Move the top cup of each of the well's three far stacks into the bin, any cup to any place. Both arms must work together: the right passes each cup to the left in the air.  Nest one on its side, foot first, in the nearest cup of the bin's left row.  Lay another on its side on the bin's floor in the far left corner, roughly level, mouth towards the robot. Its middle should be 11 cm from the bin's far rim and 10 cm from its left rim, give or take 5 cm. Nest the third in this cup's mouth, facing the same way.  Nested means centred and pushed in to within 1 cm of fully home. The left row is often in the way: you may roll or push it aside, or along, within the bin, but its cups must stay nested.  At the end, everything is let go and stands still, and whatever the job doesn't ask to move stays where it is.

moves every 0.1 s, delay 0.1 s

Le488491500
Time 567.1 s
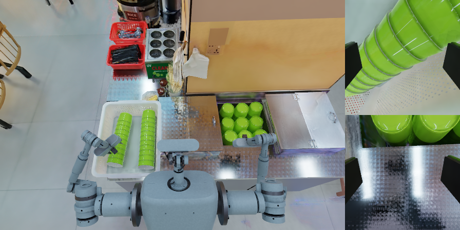C561 R604827373500596527600501498088e622817299 L397819371501596527425519437088e347800306

R498499501 L496499501e476479502
R498499501 L494499501e472475502
L494498501e474474502
L494498501e475473502
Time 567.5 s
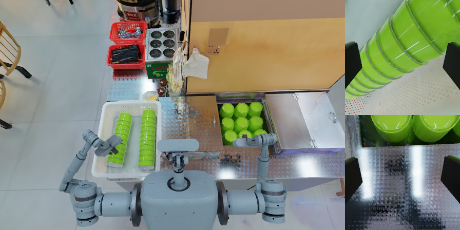C561 R604827372500596527600500498088e622817299 L398820370502596527425519437088e339793307

L494498501e477472502
L496500500e474467502
L497500499e473463502
L497501498e473459503
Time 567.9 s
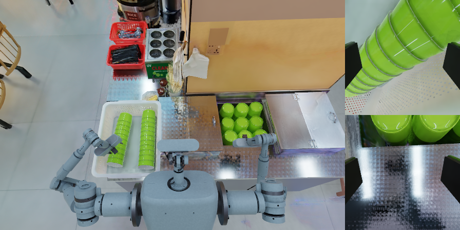C561 R604827372500596527600500498088e622817299 L397819371501596527424519437088e332783308

L498501498e474457503
L498501498e475456503
L498502498e478456503
L497502497e479453503
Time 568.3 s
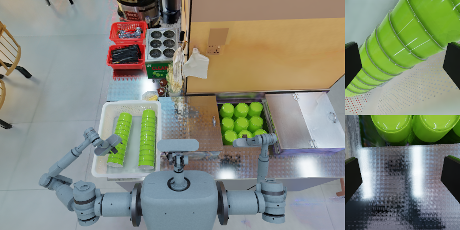C561 R604827372500596527600500498088e622817299 L397819371501596528424518438088e325771310

L497502497e481453503
L497502498
L498501498
L500502497
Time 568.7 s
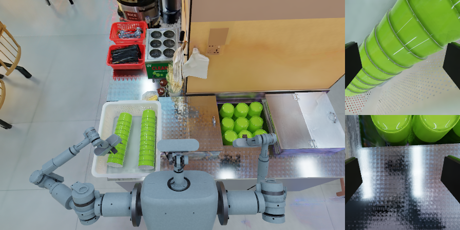C561 R604827372500596527600500498088e622817299 L396819371500596527424518438088e321762311

L500502498
hold
hold
hold
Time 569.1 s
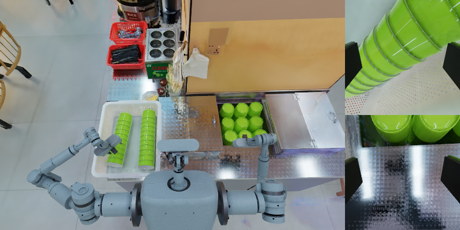C561 R604827372500596527600500498088e622817299 L396820370501596527425518437088e320760311

hold
hold
hold
hold
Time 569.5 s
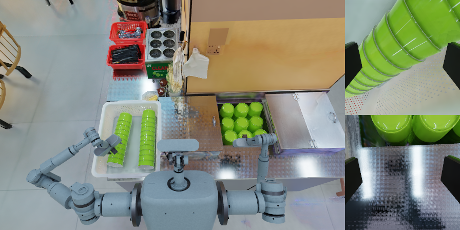C561 R604827372500596527600500498088e622817299 L396820370501596527425518437088e320759311

R500499507502501500500 L497500503499502501460
R500498513504502499500 L495501506498505501460
R499496527509505498500 L490502513496511502460
R499495540513507497500 L485502518493515504460
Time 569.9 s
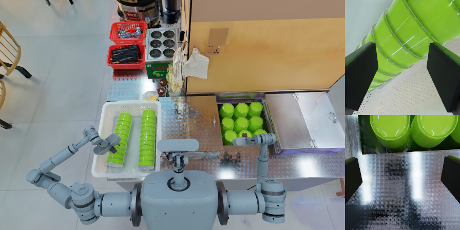C561 R604826379503594535600499494088e621817300 L394820373501597523418514444038e320758312

R498494549516508496500 L481502524492518505462
R497492557518509496500 L479503527492521505479
R497492559519509496500 L478503528491521505500
R497492558519509495500e474506502 L478503528491521506500
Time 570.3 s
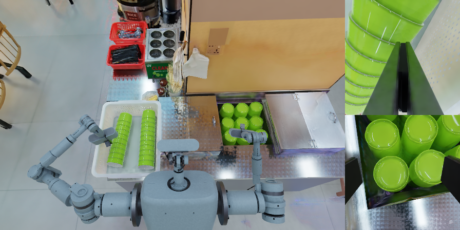C561 R604823401513582555598497481088e617819301 L386822382499599512406503467000e322756317

R497492558519510496500e470506503 L481506527492520505500
R495493559519510496500 L483510524492518504500
R496497556516508496500 L489524515495511503500
R496502553515507497500 L495536509498506502500
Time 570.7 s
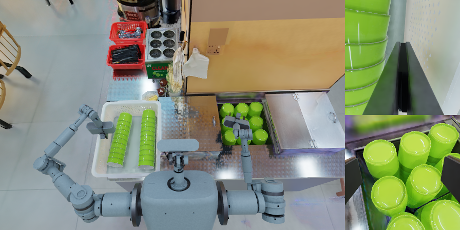C561 R603819427528562573594498466088e606820302 L378826393494600501400494495000e327755326

R497513546510505498500e472500508 L502537502498503501500
R496522539505502499500e471499509 L508532499
R497527530 L516518499
R499528524 L523506499
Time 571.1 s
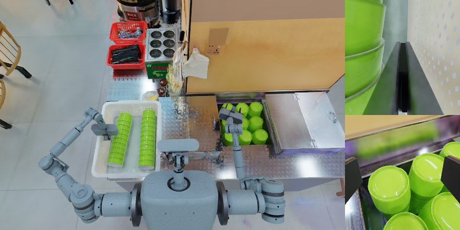C561 R602825446535551579592500460088e597820306 L379839394492600499400492500000e330759328

R499520516 L526501500
R499511509e485499503 L526500500
R500505504e483500499 L526500500
L526500501
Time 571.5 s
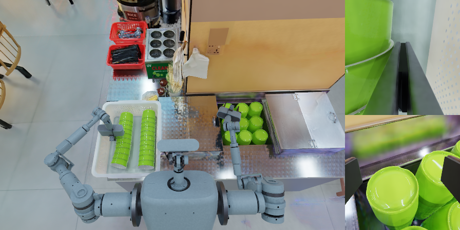C561 R602832453535550579592501460088e594819309 L391840394492600499400492499000e335762334

L527500501
L527500500
Re488500498 L522500500
Re485500498 L516500500
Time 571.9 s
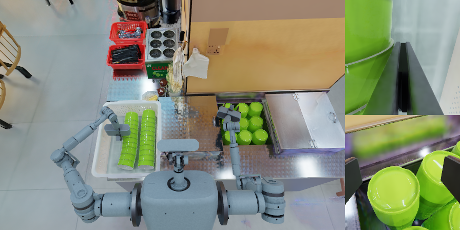C561 R602832453535550579592500460088e591819309 L401840394492600499400492499000e340763338

L507500500
L502500500
L499491499
L497481498
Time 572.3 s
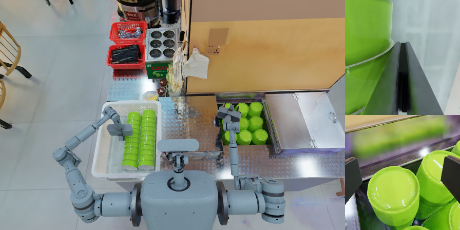C561 R602832453535550579591501459088e589819308 L403839394492600499400492500000e342762340

L495470497
Re488499498 L493461496
Re486499498 L495470498
L497481500
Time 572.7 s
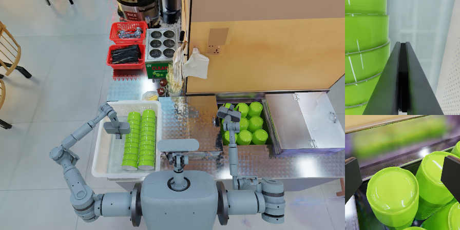C561 R602832453535550579591500460088e587819308 L401827392492600499400492500000e340759340

L498492500
hold
hold
hold
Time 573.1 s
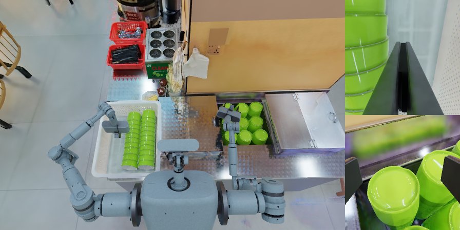C561 R602832453535550579591501460088e586819308 L401824392492600499400492500000e339757340

hold
hold
hold
hold
R504505501500500500460 L502499493499500500540
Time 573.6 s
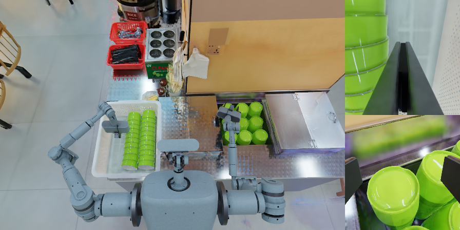C561 R602832453535550579591501460088e585819308 L401824392492600499400492500000e339757340

R509510502500500500460 L504499486498500499540
R516519504500500500460 L509499470496500499540
R523527505500501500475 L512499456493499498528
R518524503500501500489e503501497 L515499446492500497513
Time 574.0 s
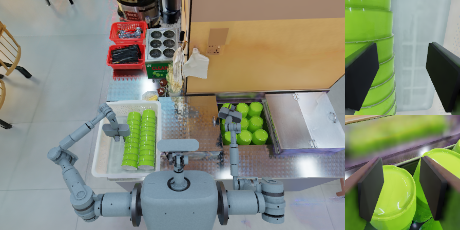C561 R607838454535550579592500460035e588819307 L403823383494600494400494500055e338758339

R511520501e498501497 L517498439491500498500
R505516500 L518498438490500497500
R500512500 L518498438490500497500
R500508500 L515499443491500498500
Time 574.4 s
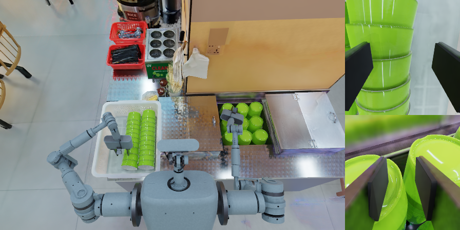C561 R611847455535550579591500459029e589820306 L412822353498598478400498500063e336763334

R500505500 L514499451493500498500
R499502500 L510499466495500498500
L505499479497501499500
Re493500499 L502499491
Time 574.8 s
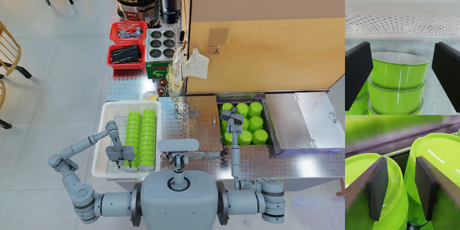C561 R611847456535549580591501459029e588820306 L416821338500596471400500500063e336766332

Re493500499
hold
hold
hold
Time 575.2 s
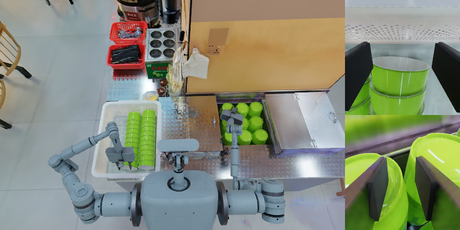C561 R611847456535549580591501459029e587819306 L416821336500596470400501500063e336767332

R500500499500500500471 L500503500
R500500499500500500471 L500506500
R500500500499500500488 L501513500
L502520500
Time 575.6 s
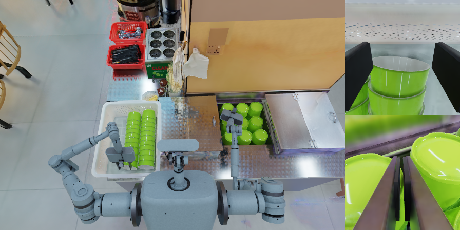C561 R611847455535549579591501459002e587820306 L416823337500596471400500500063e336767332

R501494500 L502522501
R501489500 L502523502
R500476500e494499502 L501513508
R499464499501499499498e494498504 L500504513
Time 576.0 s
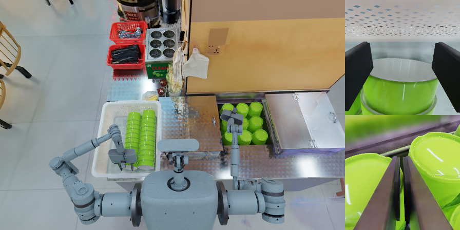C561 R611844454535552578591499459002e587819307 L417832338500595470400500500063e337770331

R496452497501496500498 L501500517
R494446495501494500498 L501499517
R493445496502494500498 L501499517e506502506
R493449495502494500498 L501499517e506502506
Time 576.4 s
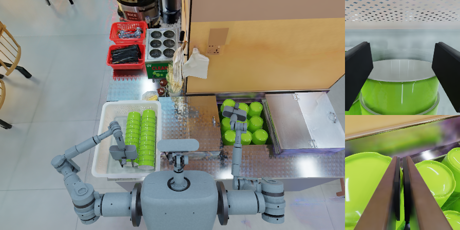C561 R609823452529551581594500466002e588819309 L417832345500595469400500501063e339770333

R495464496501495500498 L501499513
R498478498501497500498 L500499509
R499489499e496499502 L500500505
R500496500e494499501
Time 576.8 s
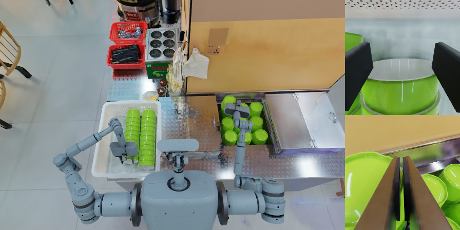C561 R608811451525549583596500471002e589818311 L417832349500595469400500500063e340770334

L500493498
L500486495
L501476492
L501469489
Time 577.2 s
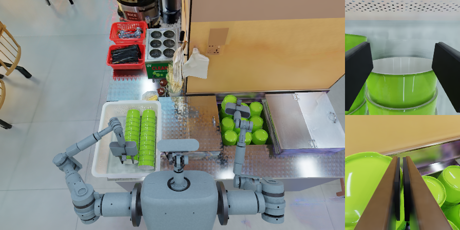C561 R608811451525549583596500471002e588818311 L417826347500595470400500500063e340768335

L501477492
Re491499500 L500485496
Re491499500 L500493498
hold
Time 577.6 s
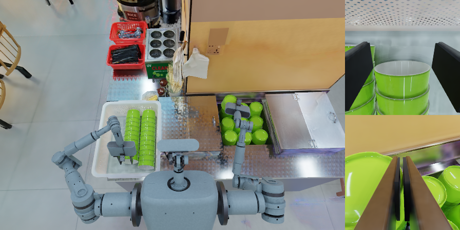C561 R607811451525549583596500471002e587818311 L418819345500595470400500500063e340766336

hold
hold
R495496498500499501498 L504496503501501499524
R490492496500498502498 L508491507502503499524
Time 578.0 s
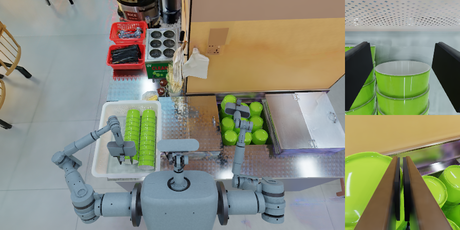C561 R607811451525550583596500471002e586817311 L418819345500596470400501500071e341766337

R477482491500495505498 L519481515505508497508
R466474487499492507498 L529472521507512495500
R459472484500491509498 L536466527509515495500
R454473482500490511498 L541462532511518494500
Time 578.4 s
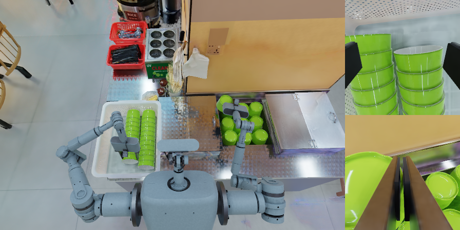C561 R593802446511552585598510481002e583817312 L429808353502598480402506517088e349761347

R448480480500489512498 L544462534513520492500
R447488479500489512498e480500493 L543465534513520492500
R445494478499488513498 L544467535513522493500
R445496478499488514498 L545467536514523492500
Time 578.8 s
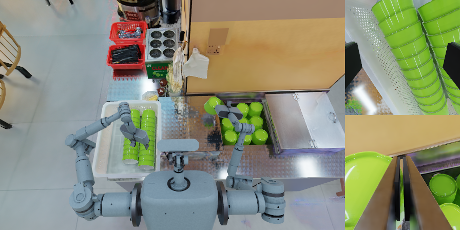C561 R569795437485553584596529498002e576816310 L447793368510599497413510549088e362752358

R445496477499488513498 L545468535514522492500
R445496477499488513498e494504486 L545468534514522492500
R445496477499488513498e498504486 L545468535514522492500
R445496477500488512498 L544468535514522492500
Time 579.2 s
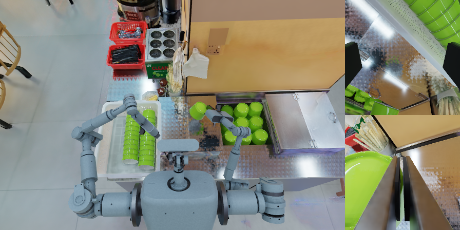C561 R548794428463549579588546513002e571817305 L465781382522597511434507574088e371745364

R446497478500488513498 L542475531512519493500
R444497477499488513498 L539483528510516494500
R452497480499490511498e502504489 L532501521506510496500
R459498483499491509498e510505493 L526516515502503499500
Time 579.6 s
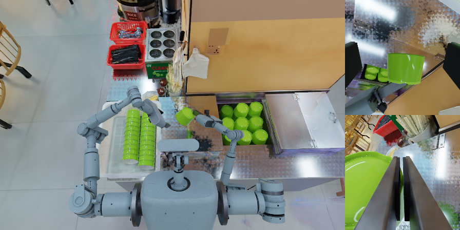C561 R523792418440540570573562527002e567818298 L482772396536591519456499590088e379741367

R473499488499494506498 L518515508
R485500494499497504498 L511511504
R493499497 L506506502
Re507502501 L501502500
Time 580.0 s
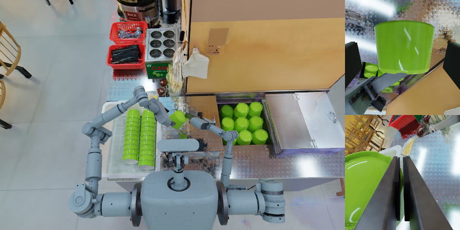C561 R513791413432535564566568532002e569819296 L489777399537591520458498591088e384743368

Re507502501
hold
hold
hold
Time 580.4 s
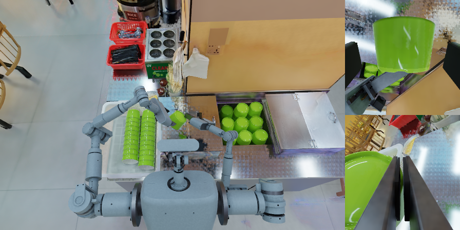C561 R513792413432535564566568532002e570820296 L490777399537591520458498591088e385744368

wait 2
L503503502
L507506504
L513514507
L517520509500501501500
L515518508
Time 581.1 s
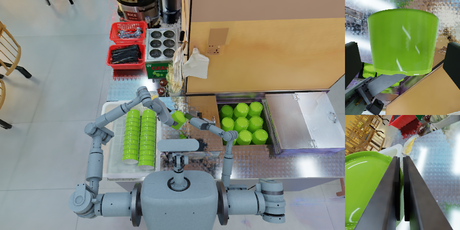C561 R513792413432535564566568532002e570820296 L494782402537591520458497591088e387745368

L513513506
L508509503
L504505501
L501502501
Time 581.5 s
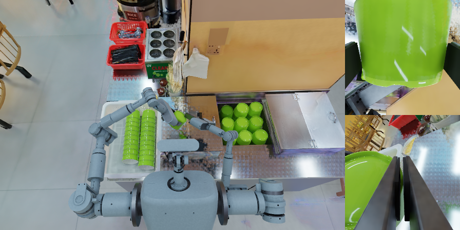C561 R513792413432536564566568532002e570820296 L498786404537591519459497591088e391746368

hold
hold
hold
L500500500500500500472
L500500500500500500472
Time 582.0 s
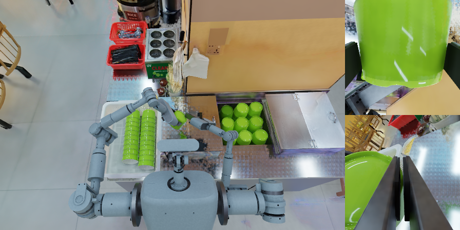C561 R513792413432536564566568532002e570820296 L498786404537591519459497591087e391747368

L500500500500500500473
L500500500500500500473
L500500500500500500473
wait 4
R500500500500500500540
R500500500500500500540
R500501500501499499540
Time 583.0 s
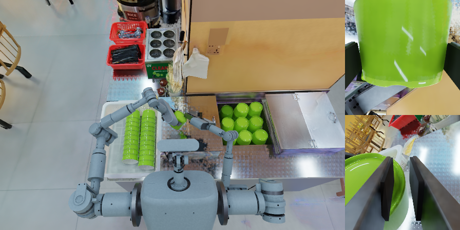C561 R513791413432535564565569531027e570820296 L498787404537591519459497591087e391747368

R500501500501499499540
R500500500500500500535
R500500500500500500515
hold
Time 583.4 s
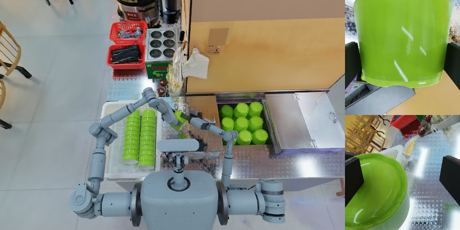C561 R513791413432535564565569532086e570820296 L498787404537591519459497591087e391747368

hold
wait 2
R505495502
R509489504
R524491510500503497500 L495500496499498501490
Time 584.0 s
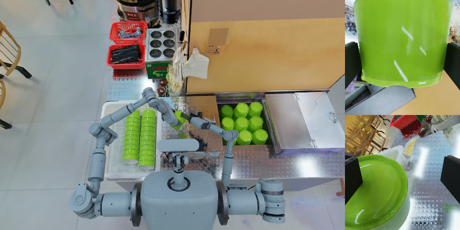C561 R514790414431535564565569533087e571819298 L498787404537591519459497591087e391747368

R537496514500506494500e520499517 L490500492497496502490
R549507518499510491500e523501512 L478501484494491503490
R557517520499513488500 L468502477491487505490
R559519520499514487500 L459503471489484507490
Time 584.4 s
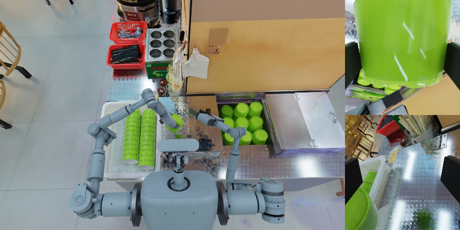C561 R534791421446544572577559522087e579819304 L490788397529595515447503585087e388746368

R558520519498514487500 L454503466487481508490
R559519519498514487500 L452502464487480508490
R560519520499514487500 L451502464487479507490
R559519520499513487500e507499503 L452503465487480507490
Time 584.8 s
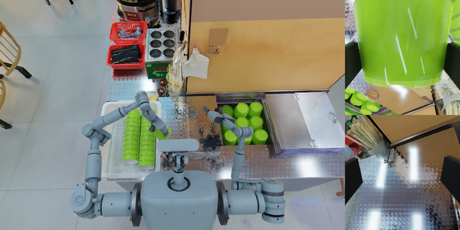C561 R557799429469553579589545505087e585819306 L471788384516599504426509566087e381746366

R560521519498513487500e505499504 L451503464486480508490
R558520519498514487500 L451503464486480508490
R558519519499514487500 L452504464487480507490
R559519519499513487500 L453509465488481507490
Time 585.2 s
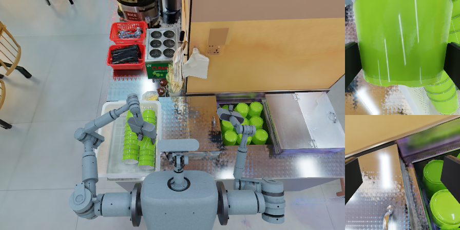C561 R587808438501558581596523482087e590819308 L448790366505599484406510534087e368751361

R558520519498513487500 L454514466488483506490
R557521519498513488500 L455522466489484506490
R554522517498512489500e503497508 L457528468490485506490
R547527515499508492500e504499503 L463527472491488504490
